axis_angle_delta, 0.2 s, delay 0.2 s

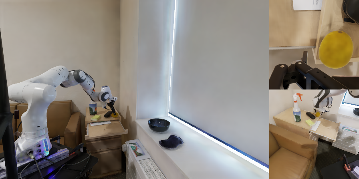R 829 55 55, 36 -8 -93, 63 75 18, 90. Camera -382 -806 542, 89 44 -14, 45 -89 2

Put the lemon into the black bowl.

position: 1.8 0.3 -2.4; rotation: 0.37 -0.93 -0.06 0.7; gripper: 9.0
